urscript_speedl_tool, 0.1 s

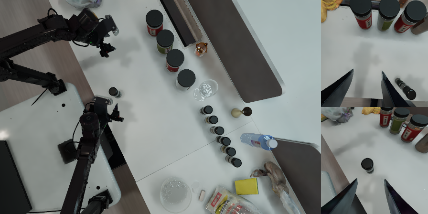R -230 798 85, 17 66 73, 97 0 -23, 48. L -220 753 351, 44 87 22, 45 0 -89, 60. Camera 948, 0 100 9, 100 0 0

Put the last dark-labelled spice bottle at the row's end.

speedl(in_tool([-0.017, -0.008, 0.069, -0.03, -0.02, -0.05]), a=5) # right
rq_move(114) # right
speedl(in_tool([0.000, 0.000, 0.000, 0.00, 0.00, 0.00]), a=5) # left
rq_move(77) # left
